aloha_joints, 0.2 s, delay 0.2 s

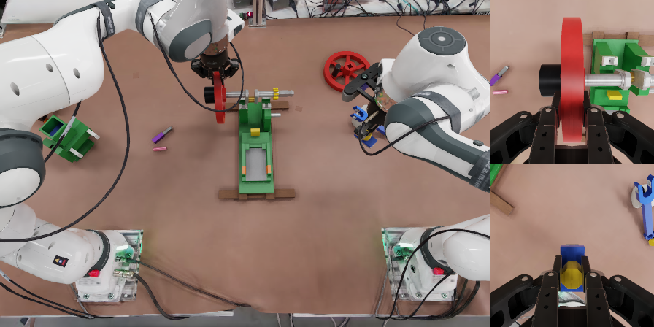R joints 21 -32 17 -145 10 114 -7, 291 -281 303, -1 -1 -100, 63 -78 0, 23. L joints -20 14 -21 -102 9 116 -45, 489 129 279, 5 2 -100, 1 -100 -2, 23. Camera -47 30 1042, 33 2 -94, -1 -100 -3
[-0.348, 0.237, -0.371, -1.786, 0.149, 2.026, -0.791, 0.27, 0.363, -0.562, 0.300, -2.529, 0.171, 1.984, -0.118, 0.26]

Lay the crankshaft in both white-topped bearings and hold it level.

[-0.347, 0.259, -0.372, -1.746, 0.129, 2.020, -0.772, 0.00, 0.363, -0.562, 0.300, -2.529, 0.171, 1.984, -0.118, 0.00]
